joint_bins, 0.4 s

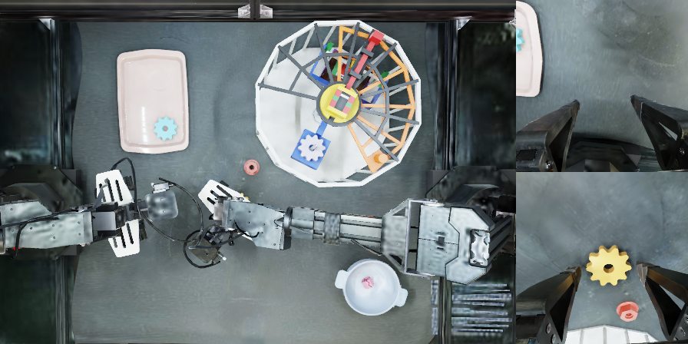R joints -4 37 -13 5 63 -55, 14 37 19, -7 3 -100, 63 78 -2, 61. L joints 4 -19 49 1 54 -10, 21 238 94, 2 -10 -99, -97 -23 0, 60. Camera 113 0 897, -3 -1 -100, 0 -100 1

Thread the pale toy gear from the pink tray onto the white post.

128 123 128 127 131 128 162 128 128 128 128 128 128 248
